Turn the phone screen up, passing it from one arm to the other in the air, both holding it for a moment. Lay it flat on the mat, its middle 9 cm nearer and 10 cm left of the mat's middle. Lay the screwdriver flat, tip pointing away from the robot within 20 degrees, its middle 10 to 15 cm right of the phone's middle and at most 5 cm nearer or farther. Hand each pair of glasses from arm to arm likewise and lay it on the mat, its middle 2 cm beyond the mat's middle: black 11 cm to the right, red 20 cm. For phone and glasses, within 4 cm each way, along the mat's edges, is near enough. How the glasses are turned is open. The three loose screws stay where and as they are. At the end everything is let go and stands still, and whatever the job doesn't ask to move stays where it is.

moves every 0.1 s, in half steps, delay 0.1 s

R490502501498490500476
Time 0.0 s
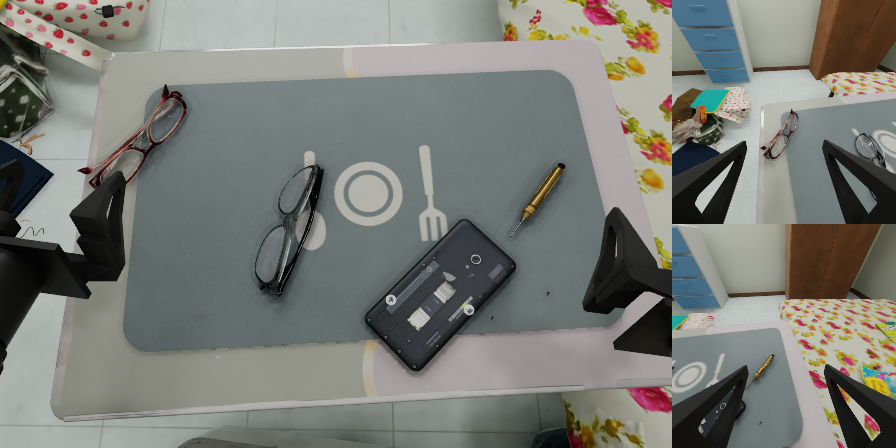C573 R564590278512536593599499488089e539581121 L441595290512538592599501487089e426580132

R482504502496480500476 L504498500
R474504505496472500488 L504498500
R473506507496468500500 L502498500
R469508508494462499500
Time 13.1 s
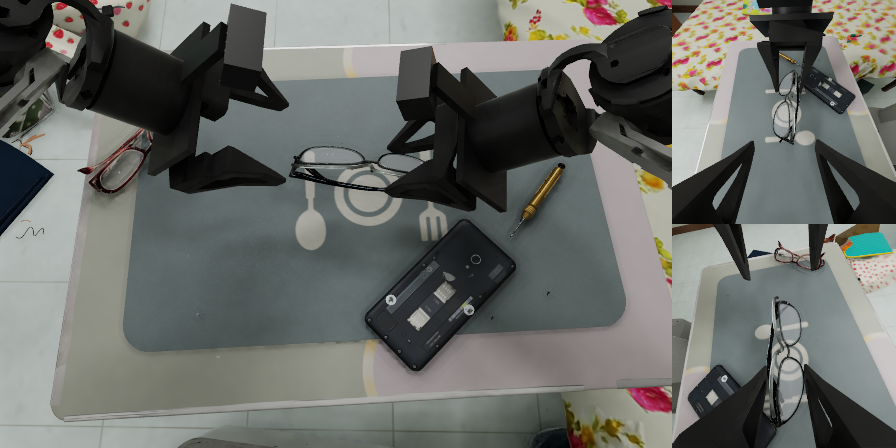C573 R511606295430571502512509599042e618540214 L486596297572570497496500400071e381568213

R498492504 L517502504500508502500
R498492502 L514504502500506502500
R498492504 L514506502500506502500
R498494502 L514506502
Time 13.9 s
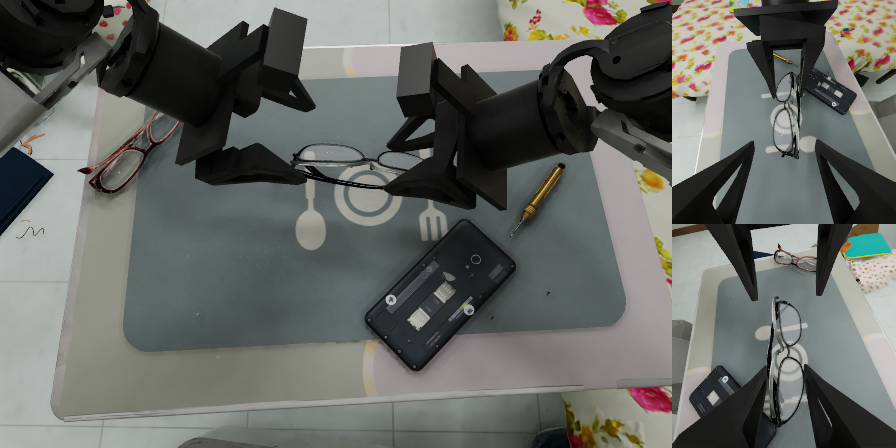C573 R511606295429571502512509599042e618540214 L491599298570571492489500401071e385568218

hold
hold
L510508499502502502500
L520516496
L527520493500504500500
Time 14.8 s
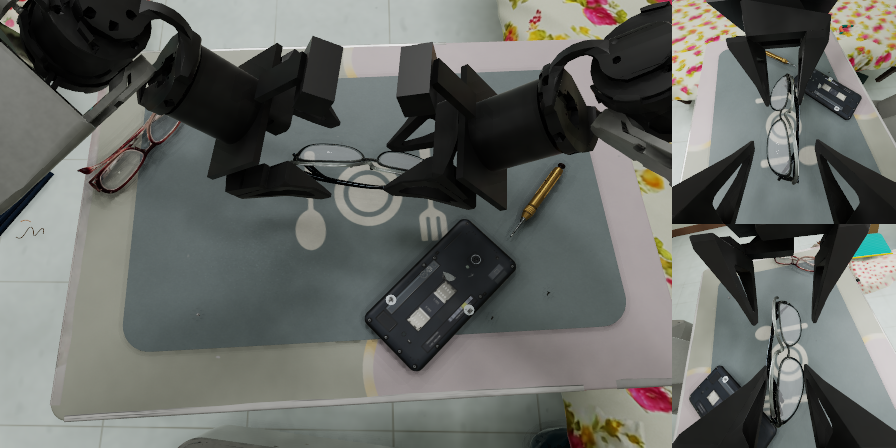C573 R511606295429571502512509599042e618540214 L497603296570571490486500401071e389570219

L512512499
L512510499
L512514501
L510510497
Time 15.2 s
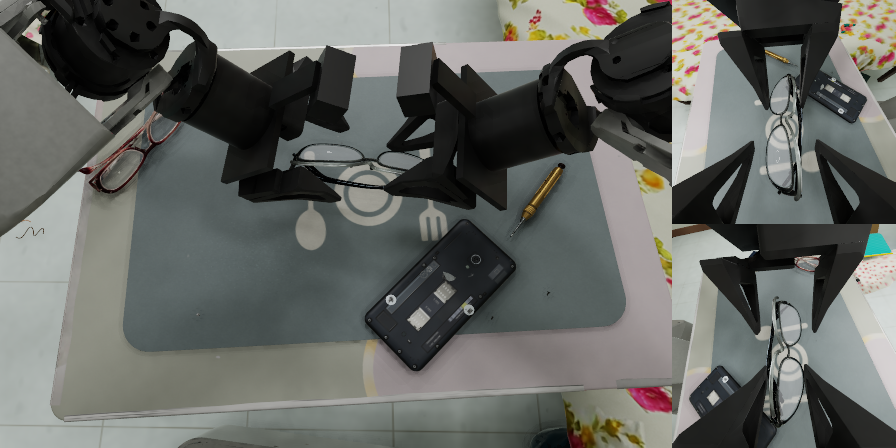C573 R511606295429571502512509599042e618540214 L499606296570571490486500401071e391571219

L510508499
L510510499
L512514499
L510508497
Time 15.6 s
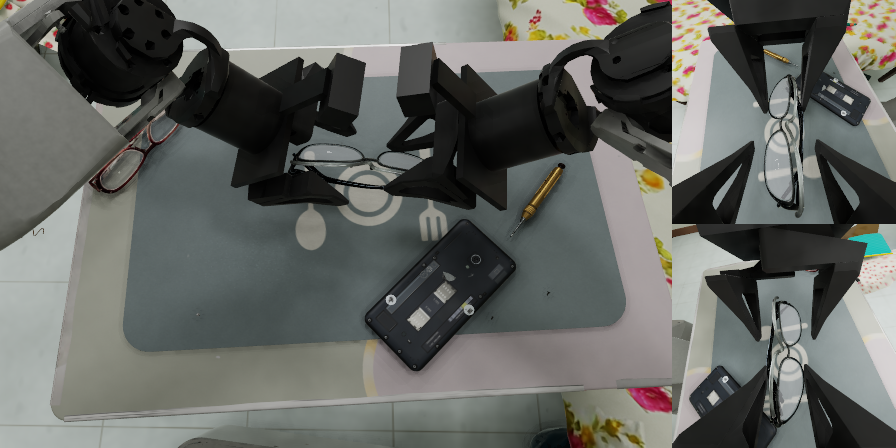C573 R511606295429571502512509599042e618540214 L501607296570571490486500401071e392572219

L504504500500500502495
L500502502500500502495
L500500500500500500490
L500500502500500500490
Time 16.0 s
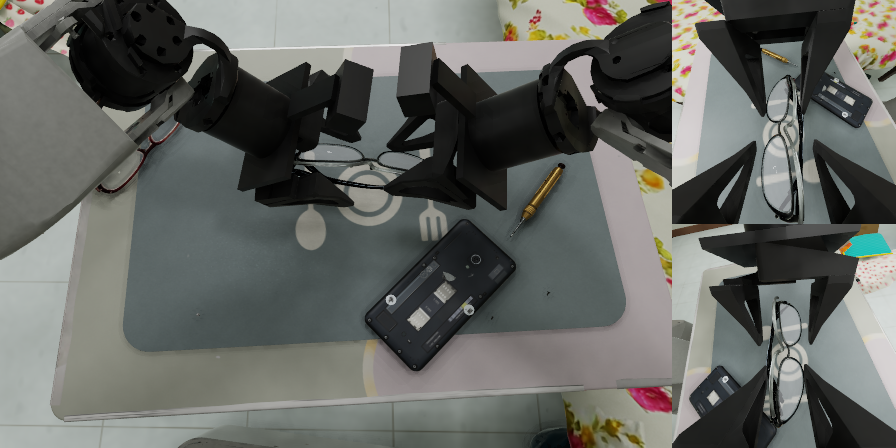C573 R511606295429571502512509599042e618540214 L502608295569571490486500401065e393572219

L500500500500500500490
L500500500500500500490
L500500500500500500490
L500500500500500500490
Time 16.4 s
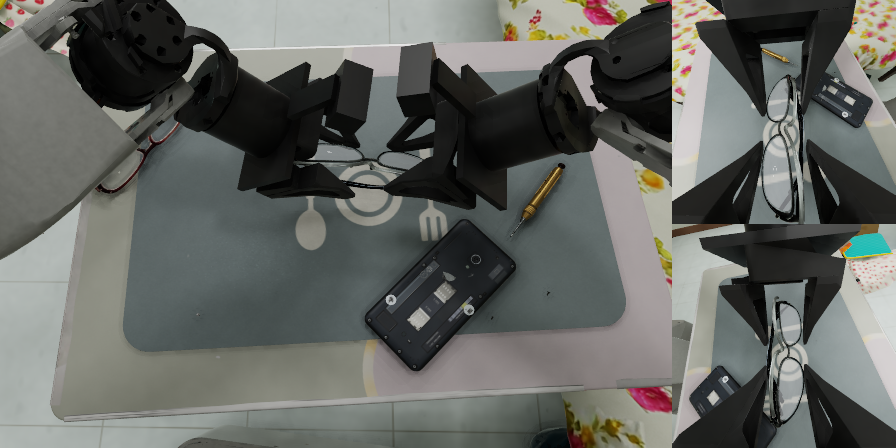C573 R511606295429571502512509599042e618540214 L502608296569571490486500401048e393572219

L500500500500500500490
L500500500500500500490
L500500500500500500490
L500500500500500500495
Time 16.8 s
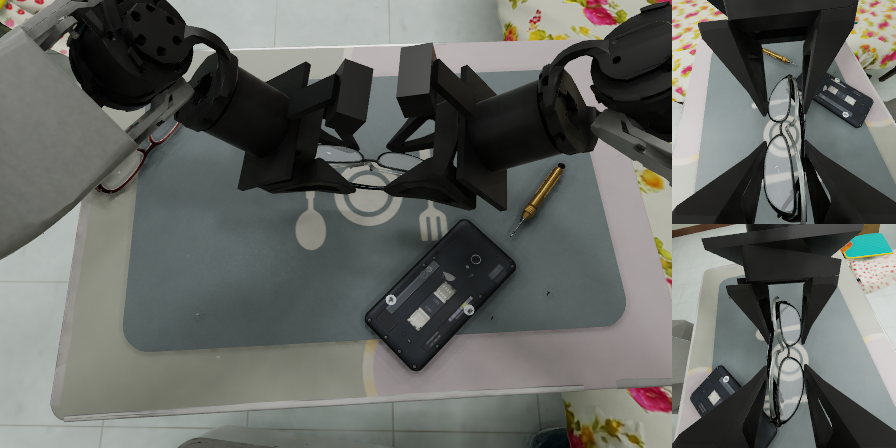C573 R511606295429571502512509599042e618540214 L502608296569571490486500401042e393572219

L500500500500500500495
L500500500500500500495
L500500500500500500505
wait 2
R502500502500500500525
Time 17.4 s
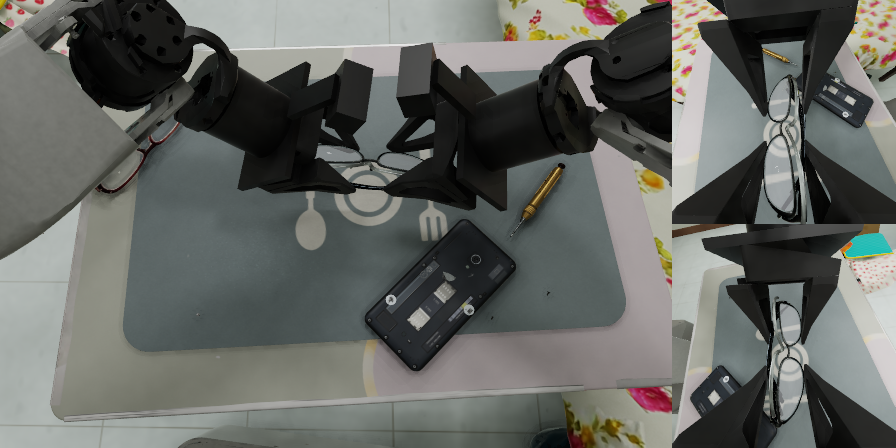C573 R511606295429571502512509599042e618540214 L502608296569571490486500401042e393572219

R500500502500500500525
R500500498500500500516
hold
hold
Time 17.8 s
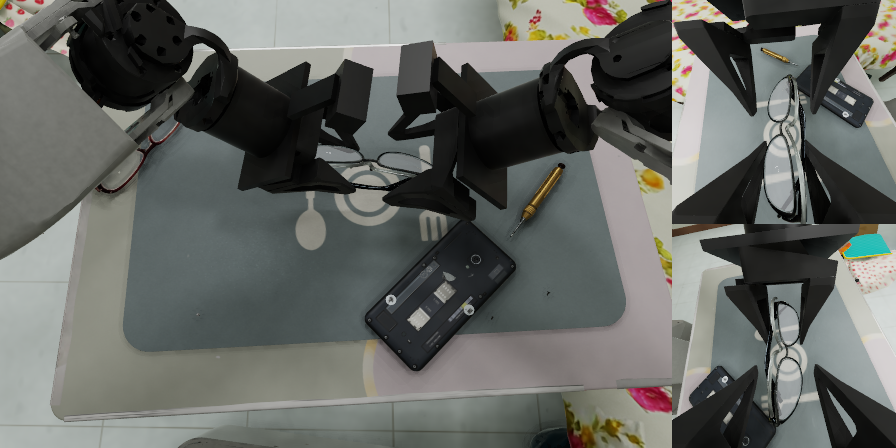C573 R511605295429571502512509599066e618539214 L502608296569571490486500401042e393572219

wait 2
R518482498 L517498504500494500500
R536464498 L531498508500486500500
R553456488500494498500 L545496509502482498500
R564456482501490494500 L549498504500480498500
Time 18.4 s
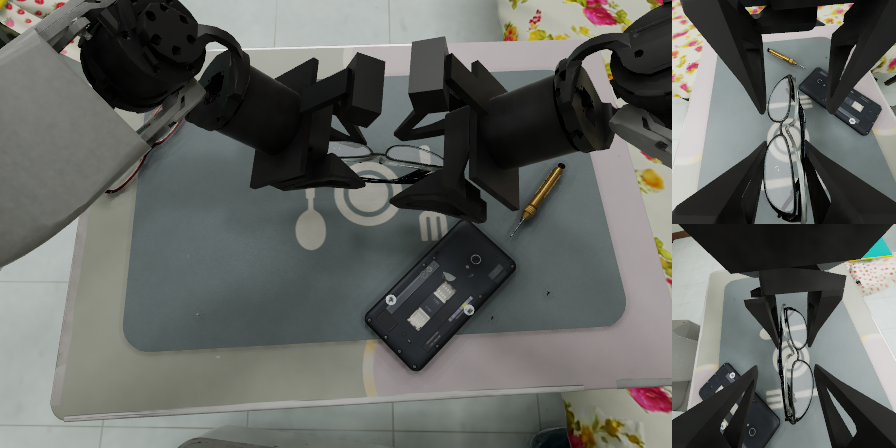C573 R513602294429570501510509599066e620537212 L505608298569572495493500400042e395574219

R545472485503492494500 L532500498498488498500
R535480470505484491524 L532500498500488498500
R538490447503474488524 L535498508500484500500
R523492457501482492513 L525500503500488500500
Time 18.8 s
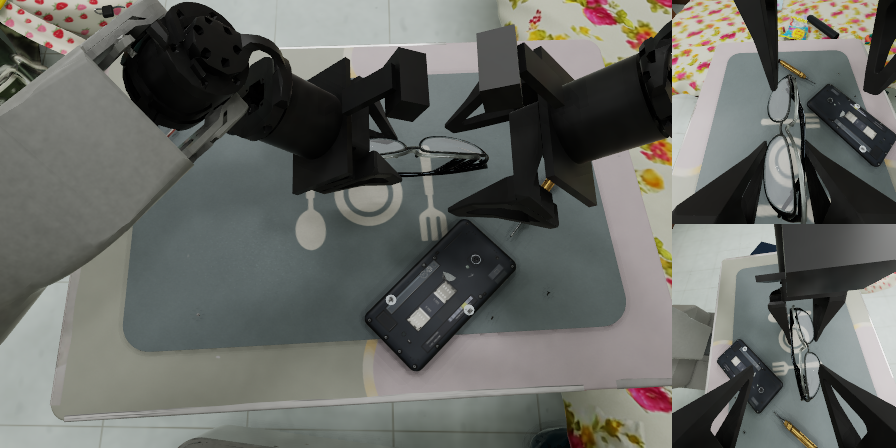C573 R523596289433574495501507600082e626531209 L512608299570572503503500400042e402577217

R527490469505484491500 L532500500500490498500
R535492458507478487500 L535504504500486498500
R538492443507472487500 L537506506500484498500
R536492445507474489500e521484471 L540506501498484498500
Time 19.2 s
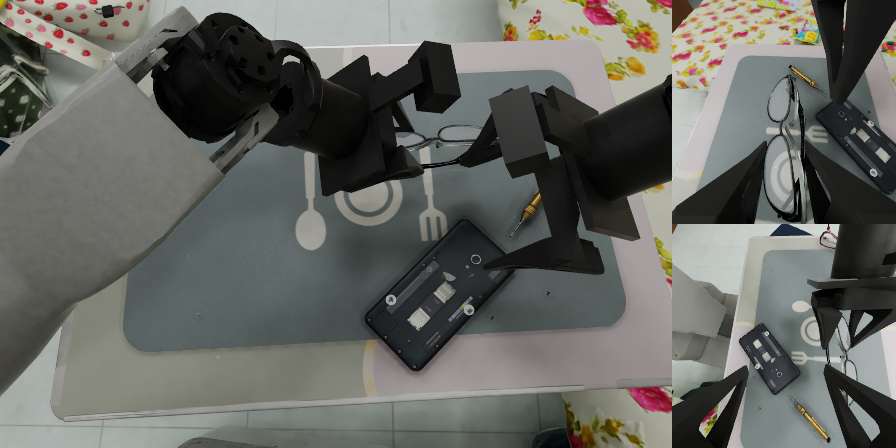C573 R528595279440579487486506599089e630526206 L518608300569571510513501401042e407579215

R534494450507476489500e519486472 L534514500498486500500
R530496450507478489500 L527520503500488500500
R530500446505478489500 L516524502500492500500
R529496452505478491500 L508530501
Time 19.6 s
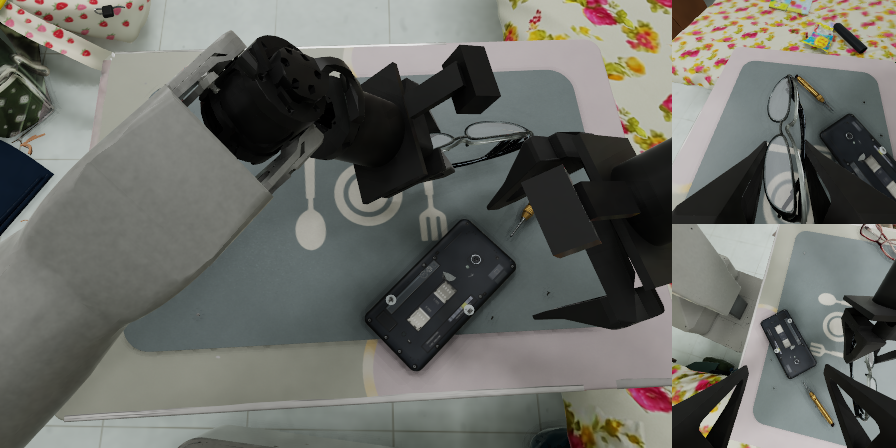C573 R534594269449584481470503595089e634523202 L524610301568571516521501402042e414582212

R527494459507480491500 L502532500
R526492463507482491500 L498530500e512508484
R524494461505482493500 L498528498e512508484
R524496461505482493500 L504526496
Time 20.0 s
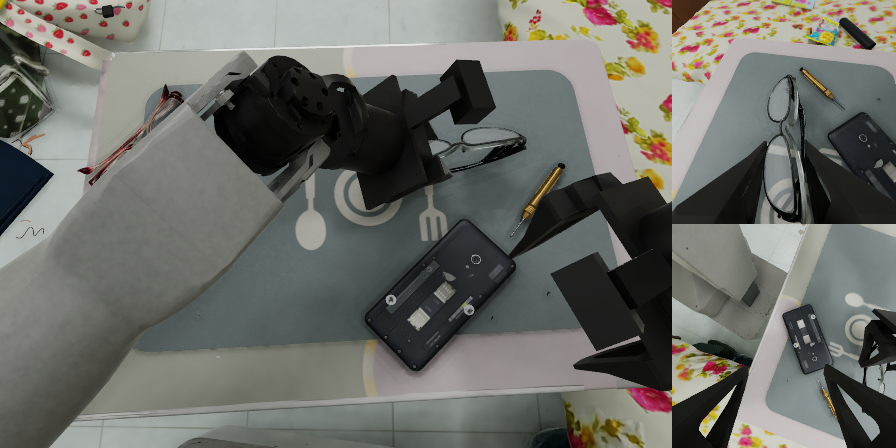C573 R539594260457587478457501590089e637519197 L524616302568572517523502403042e417583211

R524496465507484493500 L503522494
R522496467507484493500 L502520498
R522496467505486495500 L500512498
R520498467505486495500 L500506496
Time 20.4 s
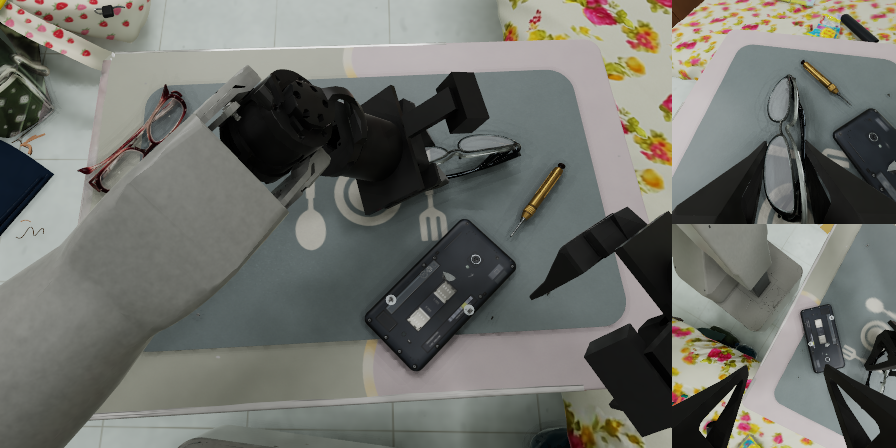C573 R543593254463590477448500585089e639517193 L524619302568571517523501403042e418584209

R521498469505486495500 L500502496500498498517
R519498472504488496500 L502502498500498498517
R517496474504488496500 L502502496498500500512
R516496478505490495500
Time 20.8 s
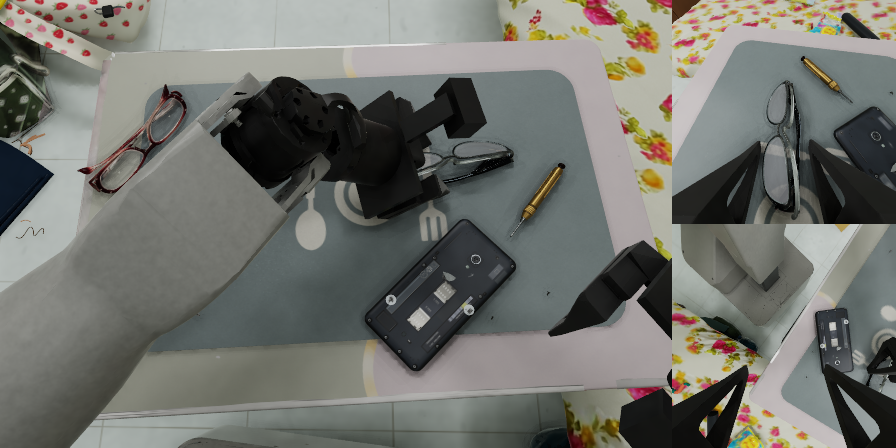C573 R547593247468592477439499579089e641514189 L524621301568572517523501403057e418584209

R510498485504494498500
R509498487502494498500
R509500487502494498500
R508500485504492498500
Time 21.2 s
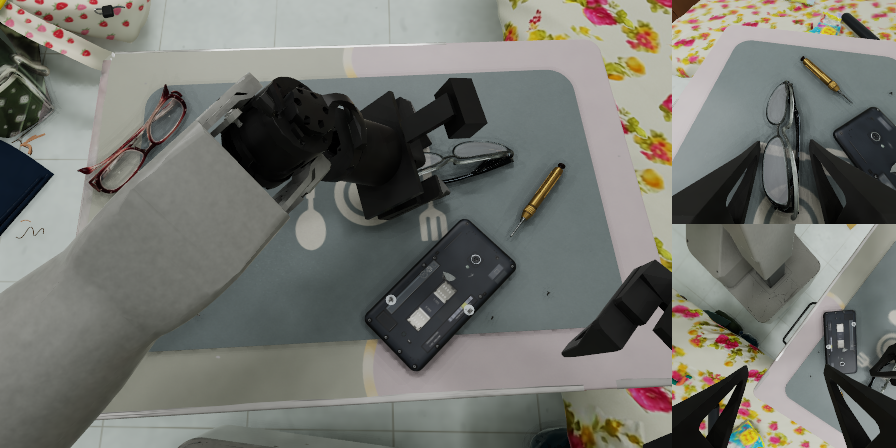C573 R549592244471593477435498576089e642512186 L524621301568572517524500403057e418584209

R507500489
R507500489502496500500
R507500487502494498500
R507500487
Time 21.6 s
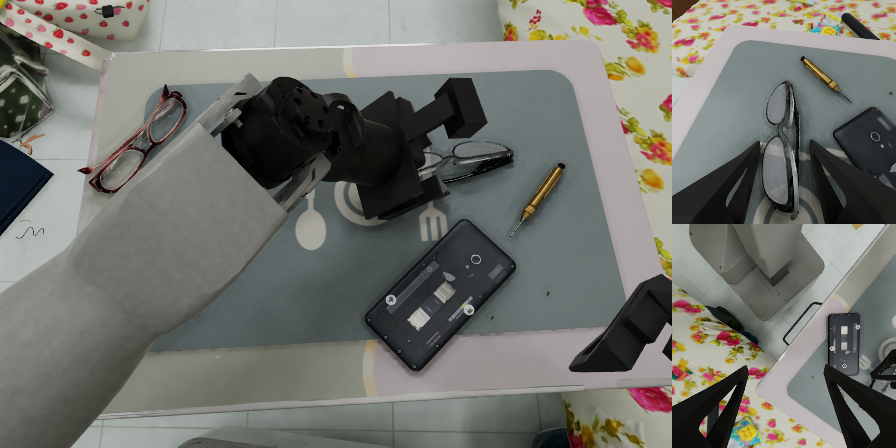C573 R550592242472594478432497574089e643511185 L524621301568572517524500403057e418584209

R503500494
hold
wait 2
R485508508 L500478500502500500506
R470516518 L500454500500500500506
